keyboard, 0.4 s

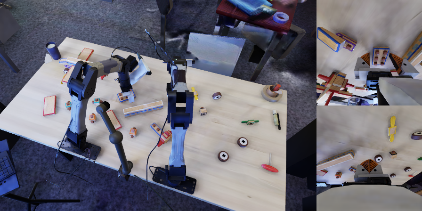R 104 947 627, 8 100 -5, 100 -8 -5, 0. L -182 1017 722, 0 100 1, 40 1 -92, 88. Camera 1037, 0 85 53, 100 0 0

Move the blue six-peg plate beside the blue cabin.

L> a2 w1 x41
